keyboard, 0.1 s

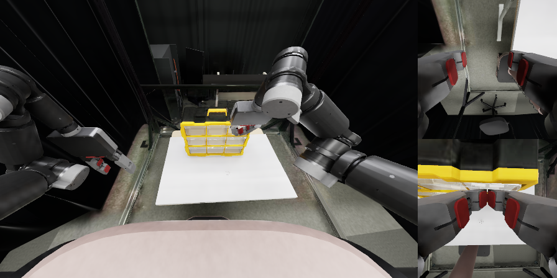R 162 455 446, 0 91 42, 100 0 1, 13. L -428 525 259, -1 100 0, 100 1 0, 105. Base. Camera 714, 0 75 66, 100 0 0

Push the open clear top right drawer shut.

R> w1
